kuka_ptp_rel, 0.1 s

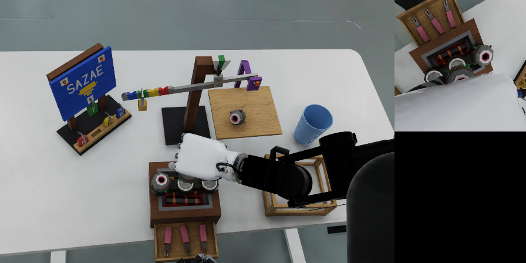R joints 100 -8 -20 98 -96 6 -26, 349 96 106, -4 19 -98, 42 90 16, 45, tips -45 116 186, -45 179 203, -49 123 148, -68 130 137, -88 137 128. L joints 42 22 -53 -118 -96 17 12, 179 95 26, 75 2 -67, 3 -100 0, 31, tips 36 111 189, 39 178 201, 43 125 148, 65 130 140, 85 134 133. Camera 21 201 850, 50 -15 -86, -7 -99 13

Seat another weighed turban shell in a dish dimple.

R: PTP_REL {A1 -0.45, A2 -0.43, A3 0.54, A4 0.11, A5 -0.27, A6 0.51, A7 0.19}
R: GRIP(0.0)
L: GRIP(35.5)
